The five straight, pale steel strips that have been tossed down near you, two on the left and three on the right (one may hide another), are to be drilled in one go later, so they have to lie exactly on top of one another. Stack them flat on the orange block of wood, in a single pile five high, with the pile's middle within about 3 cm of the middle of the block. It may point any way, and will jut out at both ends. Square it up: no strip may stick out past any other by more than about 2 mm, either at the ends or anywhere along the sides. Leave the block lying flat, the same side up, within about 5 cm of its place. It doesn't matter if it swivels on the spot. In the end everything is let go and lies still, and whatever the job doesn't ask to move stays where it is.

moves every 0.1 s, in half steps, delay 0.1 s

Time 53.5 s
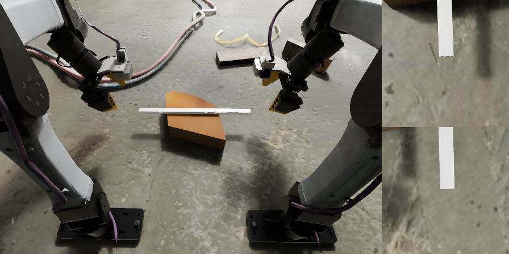C556 R555606346459591502502499600094 L447609347540591497498497400093

R500504500
hold
hold
hold
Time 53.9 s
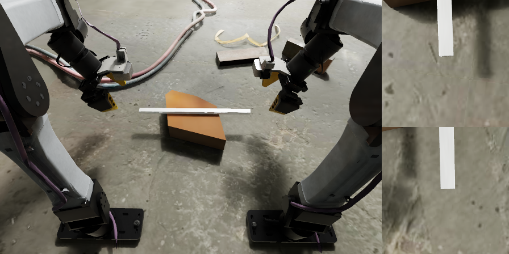C556 R555607346459591501502499600094 L447609346540591497498497400093

hold
hold
hold
hold
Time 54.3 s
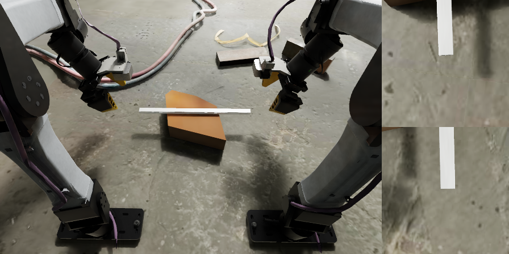C556 R555607346459591501502499600094 L447609346540592497498497400093

hold
hold
hold
hold
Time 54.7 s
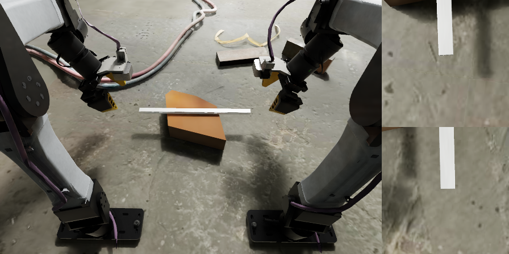C556 R555607346459591501502499600094 L447609346540592497498497400093

hold
hold
hold
hold
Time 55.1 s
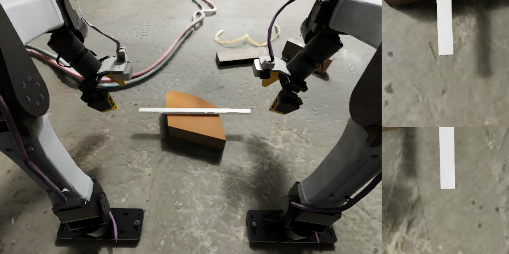C556 R555607346459591501502499600094 L447609346540592497498497400093

done
